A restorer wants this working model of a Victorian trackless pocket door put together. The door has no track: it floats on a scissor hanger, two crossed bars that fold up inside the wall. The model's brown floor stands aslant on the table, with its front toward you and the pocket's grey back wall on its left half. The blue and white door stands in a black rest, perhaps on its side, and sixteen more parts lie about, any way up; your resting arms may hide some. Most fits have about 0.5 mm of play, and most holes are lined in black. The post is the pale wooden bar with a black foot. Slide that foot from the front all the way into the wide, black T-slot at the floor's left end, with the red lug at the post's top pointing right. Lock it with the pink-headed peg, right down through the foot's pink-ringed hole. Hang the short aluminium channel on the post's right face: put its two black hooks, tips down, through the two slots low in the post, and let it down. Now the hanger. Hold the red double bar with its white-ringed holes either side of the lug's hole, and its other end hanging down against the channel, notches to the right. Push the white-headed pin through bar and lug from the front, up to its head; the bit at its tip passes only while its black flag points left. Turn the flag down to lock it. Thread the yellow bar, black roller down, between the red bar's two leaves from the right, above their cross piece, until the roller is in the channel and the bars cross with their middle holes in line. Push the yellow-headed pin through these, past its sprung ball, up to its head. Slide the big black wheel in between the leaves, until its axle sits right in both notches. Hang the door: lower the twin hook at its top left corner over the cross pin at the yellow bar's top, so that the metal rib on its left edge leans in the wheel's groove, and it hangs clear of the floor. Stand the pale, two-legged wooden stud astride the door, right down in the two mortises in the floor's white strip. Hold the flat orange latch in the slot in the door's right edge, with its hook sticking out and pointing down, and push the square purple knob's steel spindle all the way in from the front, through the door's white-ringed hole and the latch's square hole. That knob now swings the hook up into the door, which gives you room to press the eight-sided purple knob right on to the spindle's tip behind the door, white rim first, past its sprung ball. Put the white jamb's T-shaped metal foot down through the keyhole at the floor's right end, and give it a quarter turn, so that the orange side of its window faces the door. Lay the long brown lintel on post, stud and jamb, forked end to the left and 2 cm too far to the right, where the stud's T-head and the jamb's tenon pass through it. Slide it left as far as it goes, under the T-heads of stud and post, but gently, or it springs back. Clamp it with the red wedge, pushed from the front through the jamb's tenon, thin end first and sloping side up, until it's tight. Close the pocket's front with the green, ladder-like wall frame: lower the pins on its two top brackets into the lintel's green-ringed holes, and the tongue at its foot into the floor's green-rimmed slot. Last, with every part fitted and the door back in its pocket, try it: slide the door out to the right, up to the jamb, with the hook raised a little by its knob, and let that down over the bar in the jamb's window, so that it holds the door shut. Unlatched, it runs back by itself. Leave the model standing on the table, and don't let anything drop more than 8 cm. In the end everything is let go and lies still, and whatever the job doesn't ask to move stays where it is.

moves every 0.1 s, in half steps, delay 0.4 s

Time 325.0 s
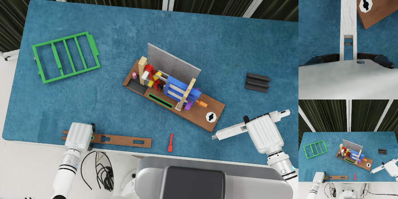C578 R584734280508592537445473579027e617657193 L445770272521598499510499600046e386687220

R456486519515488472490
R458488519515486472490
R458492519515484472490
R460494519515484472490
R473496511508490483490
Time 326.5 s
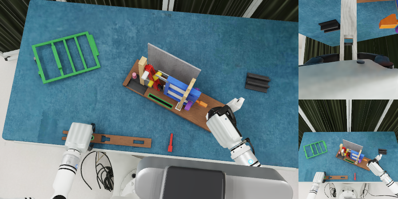C578 R563729291541559569415497553027e616668198 L445770272521598499510499600046e386687220

R496500502
hold
hold
hold
R496502500504498498490
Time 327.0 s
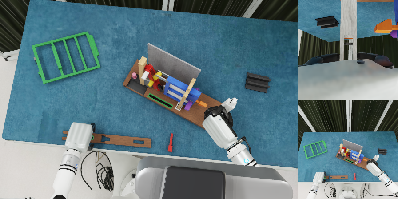C578 R561730291542555572413501550027e616670200 L445770272521598499510499600046e386687220

R498506498508498497490
R500508498
R500508498
R500504500
hold
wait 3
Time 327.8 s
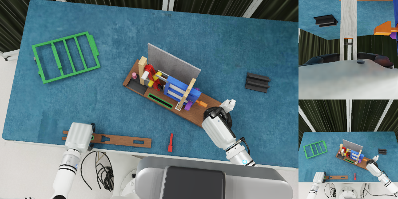C578 R561731291542552574413501549027e616672200 L445770272521598499510499600046e386687220

R498502498
R500504498500498500490
R500504500
hold
R500502500
R500504500
R500506500
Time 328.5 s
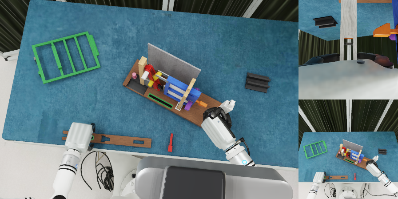C578 R561732291542552574413501548027e615673200 L445770272521598499510499600046e386687220

R500506500
R500508500
R498508500
R500504500
hold
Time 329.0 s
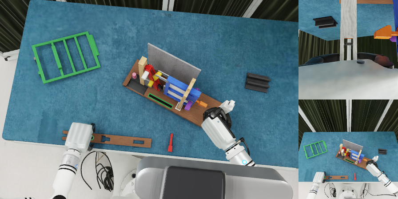C578 R561733291542552574413501548027e615673200 L445770272521598499510499600046e386687220

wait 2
R500508500
R500512500
R500516500
R500516500
R500514498
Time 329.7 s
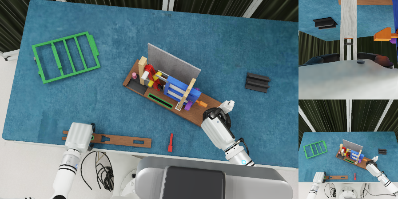C578 R561734291541552575412500548027e615675200 L445770272521598499510499600046e386687220

R500514498
R500514500
R500516500
R500510500
R498504500
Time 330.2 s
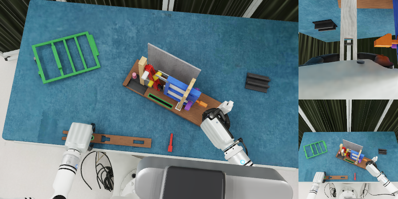C578 R561737291542552575412501548027e614677201 L445770272521598499510499600046e386687220

hold
hold
R500502500500494500490
R500502498500488500490
R498502498500484498490
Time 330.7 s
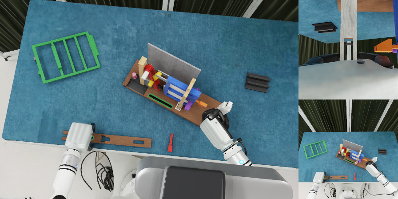C578 R561739291542552575412501548027e614677202 L445770272521598499510499600046e386687220

R498502498500482498490
R500502498500482498490
R500502498502480498490
R500502498500488498490
hold
hold
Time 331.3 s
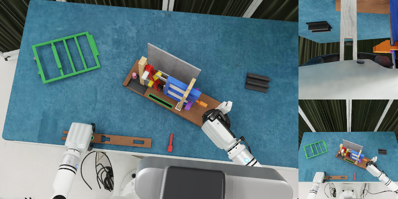C578 R561739291532552579407500537027e614674206 L445770272521598499510499600046e386687220

hold
hold
R500502498500488500490
R500502498500476500490
R500502498502470498490
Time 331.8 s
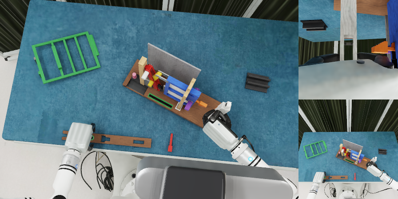C578 R560739291528552581405501532027e614672210 L445770272521598499510499600046e386687220

R500502498502470500490
R500502498502470500490
R498502498502470498490
R498502498502470498490
R498502498502470500490
R498502498502470500490
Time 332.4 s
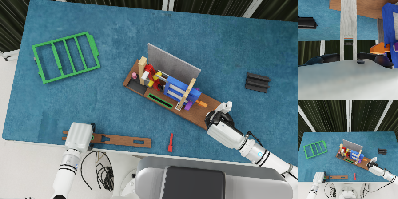C578 R561739291508552585400499510027e611672217 L445770272521598499510499600046e386687220

R498502498502470500490
R498502498502482498490
R496502498502494498490
hold
hold
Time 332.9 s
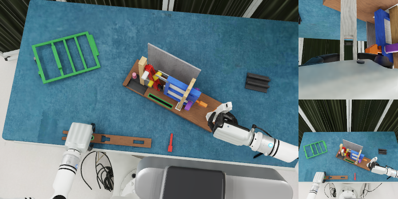C578 R561739291486552584401499484027e607677225 L445770272521598499510499600046e386687220

hold
R498502498500500500514
R500502498500500500505
hold
hold
hold
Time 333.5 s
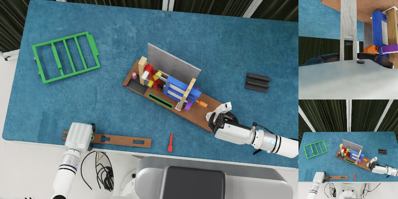C578 R561739291485551585402501482027e605680227 L445770272521598499510499600046e386687220

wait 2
R500500498498500500511
R500500496498498500511
R500500496500498500516
R500494498502500502514
R505480477500502502508
R515466458498504502500
R539460459489512509500
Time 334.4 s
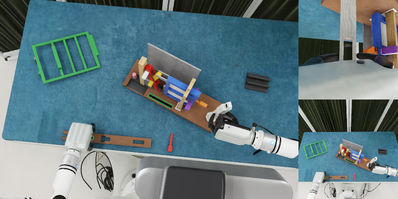C578 R561740290484552584402501481035e606679226 L445770272521598499510499600046e386687220

R555462467482520516500
R559462475480524518500
R556462477478524519500
R548462482478524519500
R543464485480524520500
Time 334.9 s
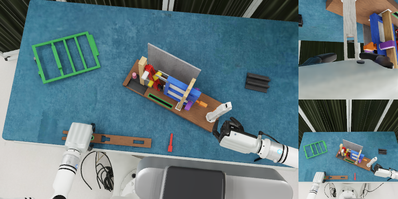C578 R567734282487558581401493489039e610672220 L445770272521598499510499600046e386687220

R535466488480524520500
R529466491478524521500
R518466496478524519500
R508468499478522519500
R495468505478522519500
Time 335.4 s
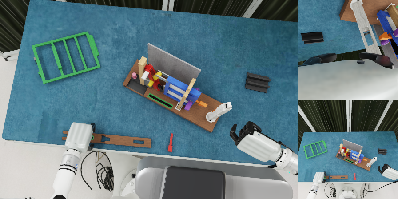C578 R577727277490572569404475512039e614664212 L445770272521598499510499600046e386687220

R489468511478524517500
R484470514476524515496
R484472518473524511500
R490474519473526509500
R498476520475526507500
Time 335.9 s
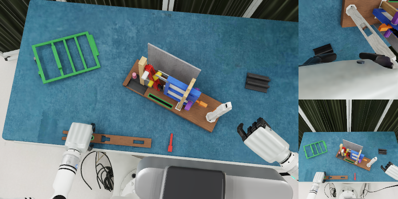C578 R577720276489583554414464537039e615652207 L445770272521598499510499600047e386687220

R506480517475526507500
R512480517475528507500
R516482516475528507500
R518482516477528507500
R516484516477526507500
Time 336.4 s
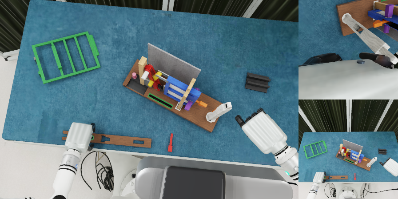C578 R575715280490593535429469563039e611636205 L445770272521598499510499600047e386687220

R514486514477526509500
R508488515479526511500
R500490516480526514500
R488492518478524519500
R480494520478524519500
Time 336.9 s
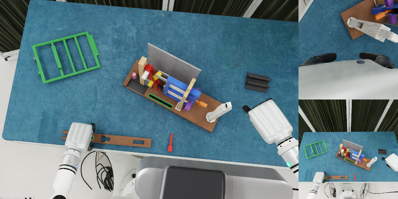C578 R578712283488598515449481584039e604624204 L445770272521598499510499600047e386687220

R466498522480520520500
R458500521484516520500
R468502516490512515500
R471502513491508513500
R475502511493506511500
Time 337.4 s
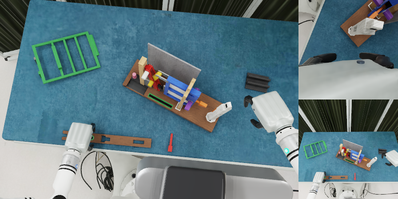C578 R575711287473596499471492595039e600618205 L445770272521598499510499600047e386687220

R475500511495504509500
R481500508495504507500
R481500508497504506500
R483500508497504506500
R483500506497504508500
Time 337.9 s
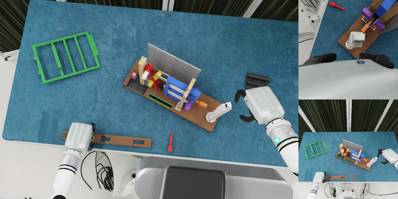C578 R568713290462592494479498598039e599618209 L445770272521598499510499600047e386687220

R483500506497502506500
R489498505
R495498505
R498498504
R498498502
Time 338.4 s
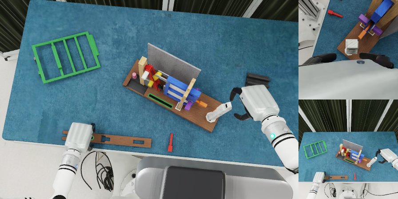C578 R565713291458590492482500598039e599619210 L445770272521598499510499600047e386687220

R498496502
R498496502
R500496502
hold
R500496502
R500496504
R500496504
R500496504
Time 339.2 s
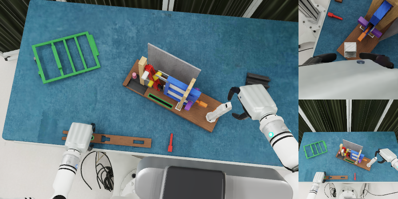C578 R564713291457590492482500598039e599619211 L445770272521598499510499600047e387687220

R500496502
R500496502
R494508501 L502512500
R490516501 L504522500
R486520498 L508524497
R490512499 L508516497
R492510499 L506512497
R492510499 L504514498498502500500
R492512499500498502500 L506516497
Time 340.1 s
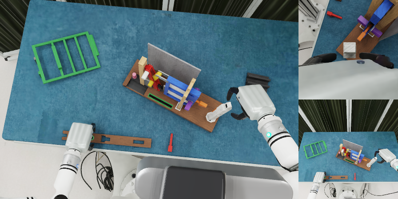C578 R563716292458590492482500598039e599620213 L445773272521598499509499600047e388689220

R492510499 L506514497
R496506500500500500487 L506510497500500500490
R496504500500500500487 L504506498500500500490
R496504500500500500491 L502502500500500500493
R496504500 L498502500
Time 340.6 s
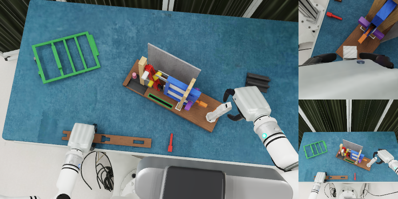C578 R562719291457590492481500598039e600622216 L445776272520598498510500600047e389691220

R496502500500500502479 L500502500500500500463
R496500498500500502481 L500502498500500500464
R498498498500500500486 L502502498500502500471
R498498498500500500486 L500502498500502500471
R498500500500500500486 L500502498498500500471
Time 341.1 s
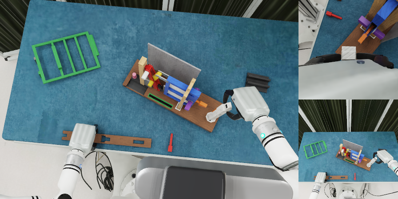C578 R561720291458590492481500598021e600623217 L446777272520598498510500600036e389692220

hold
hold
hold
hold
R500500500500490500490 L500484498
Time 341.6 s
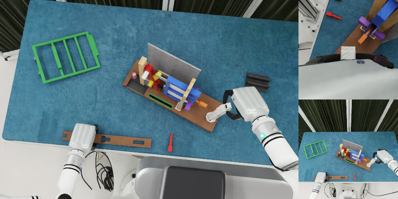C578 R561720291458590492481500598021e600623216 L446777272520598498510500599036e389692221

R500500500500482500490 L500470500
R502500502500480498490 L500466504
R502500502500482498490 L499472506
R502500502502486498490 L498476504
R502500502502488498490 L498478504
R502500502502490498490 L498480504
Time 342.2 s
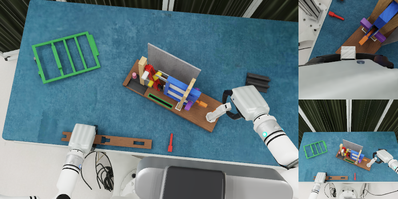C578 R561720292458590487472501596021e602625215 L446773271520598497510501599036e388690221

R502502502502490498490 L499482506
R502502502502490498490 L499482506
R502500502502492498490 L499486506
R502500502500484498490 L500492504
R502500502500474498490 L498496504
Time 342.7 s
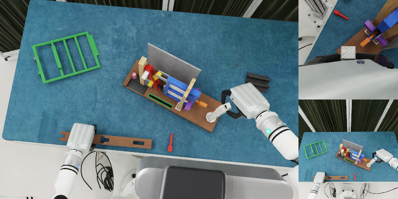C578 R561720292459590483463500593021e603626215 L446769271520598497510501599036e387687222

R500502500504466496490 L500496504
R500502500504466498490 L500496504
R502500500502466498490 L500496504
R500500500502466498490 L500496504
R500502500502468498490 L500496504
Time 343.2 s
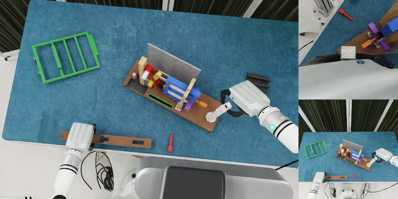C578 R561720292462590477449501586021e602628219 L446768271520598497510501599036e387686222

R500502502502468500490 L500496504
R500500502500468500490 L500496504
R498500500500468498490 L500496502
R498500500502468498490
R500500500502468500490
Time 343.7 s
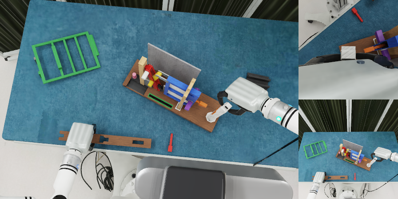C578 R561720292470590468427500568021e600634228 L446768271520598497510501599036e386686222

R500500500500482500490
R498500500500494500490
hold
hold
hold
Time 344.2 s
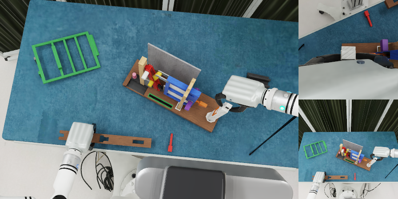C578 R561720292479590462413500548021e598642236 L446767272520598498510500599036e386686222

hold
R500500500500504500490
R500500500500504500514
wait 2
R502500500500500500492
R502500502500500500491
hold
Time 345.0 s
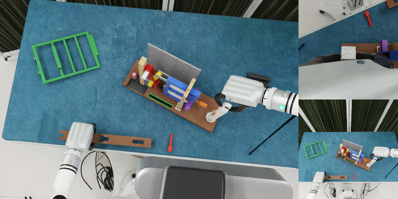C578 R561720292479590462413500549022e598642236 L446767272520598498510500599036e386686222

hold
hold
hold
R502500500500500500512
R502498500500500500512
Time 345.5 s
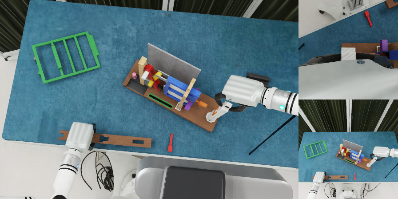C578 R561720292479590462413500549021e598643236 L446767272520598498510500599036e386686222

R502496502500500500515
R502494502500500500514
R503472506500498500508
R503450510500496502500
R492448485500486504500
R478460454499478508500
R471470443497476510500
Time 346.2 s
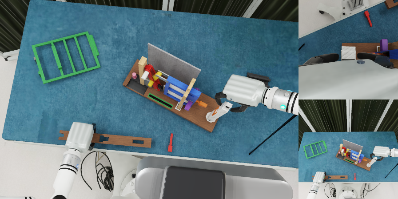C578 R561718292478589461413500549032e598642236 L446767272520598498510500599036e386686222

R471476443499478508500
R472480437499478508500
R472478435499476508500
R476496434504480504500
R478512434508482499500
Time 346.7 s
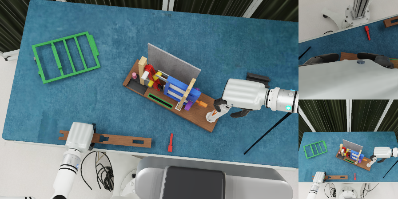C578 R556709283479588457406495535032e597640236 L446767272520598498510500599036e386686222

R482520432506486497500
R482536448507492495500
R481554462509498491500
R482562470509502489500
R490538481505502493500
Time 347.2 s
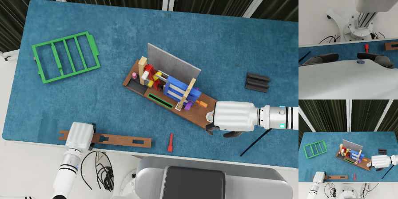C578 R549710265485589458402492516032e598634232 L446767272520598498510500599036e386686222

R485538490503504494496
R475552497505504493500
R467564492503504494500
R477542495502504496500
R473540497500504496500
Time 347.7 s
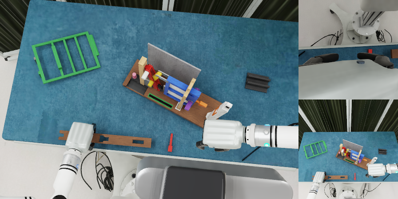C578 R546721259491592463401497516032e599633229 L446767272520598498510500599036e386686222

R466550504
R458562499500504498500
R472540499
R472538499
R464550506
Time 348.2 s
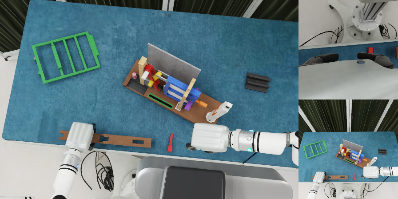C578 R539734259494594465402501519032e600637232 L446767272520598498510500599036e386686222

R456562503500500498500
R472540501
R476540505
R473554511502498500500
R469564508502496500500
